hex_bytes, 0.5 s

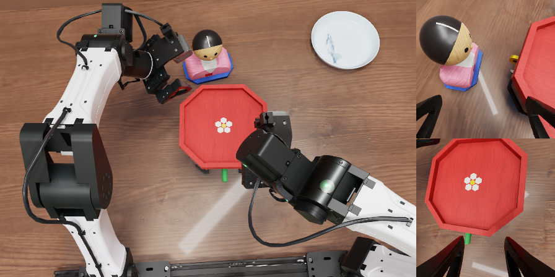R 80 670 194, -24 84 49, 97 21 11, 44. L -80 718 412, 65 72 25, 38 -2 -93, 92. Camera 850, -2 94 33, 100 2 0

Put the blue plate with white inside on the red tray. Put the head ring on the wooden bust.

9F09F081072A7AB5FB82D5CD60572094A7DB64B001
